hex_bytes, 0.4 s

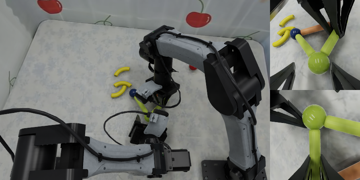R 89 650 232, 3 84 -54, -65 43 63, 16. L 33 649 169, -3 57 82, 95 27 -15, 62. Camera 696, -1 92 40, 100 1 0

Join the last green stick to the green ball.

7EC81E82F800800800FFF8C27315367E37F47B45D8
